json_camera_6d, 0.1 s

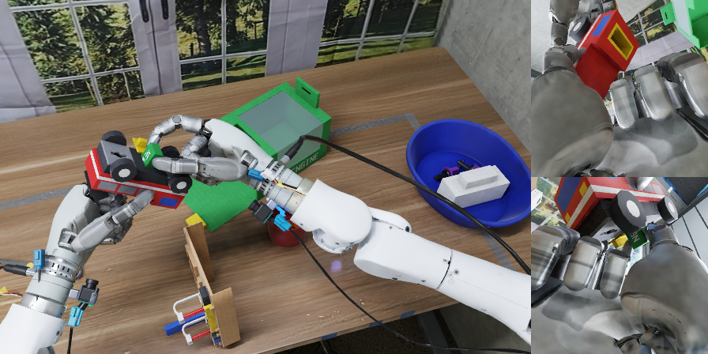R -152 -31 640, -93 26 -27, 37 71 -60, 20, tips -55 -147 232, -52 -177 234, -23 -143 136, -2 -144 133, 17 -151 126. L -171 14 663, 96 -28 8, -24 -59 77, 45, tips -80 139 220, -88 205 222, -45 148 126, -24 150 123, -4 157 116. Camera 852, 0 -61 -79
{"right": {"position": [-0.152, -0.031, 0.640], "rotation": [-0.031, 0.654, 0.755, 0.373, 0.709, -0.599], "gripper": 0.020, "thumb": [-0.055, -0.147, 0.232], "index": [-0.052, -0.177, 0.234], "middle": [-0.023, -0.143, 0.136], "ring": [-0.002, -0.144, 0.133], "little": [0.017, -0.151, 0.126]}, "left": {"position": [-0.171, 0.014, 0.663], "rotation": [0.165, 0.757, 0.633, -0.241, -0.592, 0.770], "gripper": 0.045, "thumb": [-0.080, 0.139, 0.220], "index": [-0.088, 0.205, 0.222], "middle": [-0.045, 0.148, 0.126], "ring": [-0.024, 0.150, 0.123], "little": [-0.004, 0.157, 0.116]}}

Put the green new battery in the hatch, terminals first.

{"right": {"position": [-0.152, -0.031, 0.640], "rotation": [-0.032, 0.655, 0.755, 0.372, 0.709, -0.599], "gripper": 0.029, "thumb": [-0.057, -0.143, 0.233], "index": [-0.053, -0.178, 0.234], "middle": [-0.023, -0.143, 0.136], "ring": [-0.002, -0.144, 0.133], "little": [0.017, -0.151, 0.126]}, "left": {"position": [-0.169, 0.014, 0.662], "rotation": [0.162, 0.758, 0.632, -0.235, -0.592, 0.771], "gripper": 0.005, "thumb": [-0.080, 0.138, 0.220], "index": [-0.088, 0.204, 0.222], "middle": [-0.045, 0.148, 0.126], "ring": [-0.024, 0.150, 0.123], "little": [-0.004, 0.157, 0.116]}}
